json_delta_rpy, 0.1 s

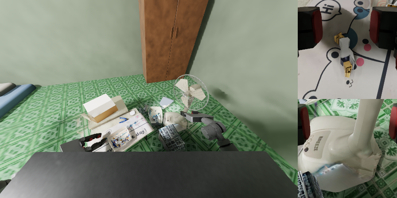R 692 -423 151, 73 -3 -68, -2 -100 2, 106. L 458 484 51, 63 -53 -57, -64 -77 0, 72. Base. Camera 134 -1 923, 71 1 -70, 0 -100 -1

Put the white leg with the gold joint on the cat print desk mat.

{"left": {"position": {"x": -0.2, "y": 0.0, "z": 5.8}, "grip": 0.98}}
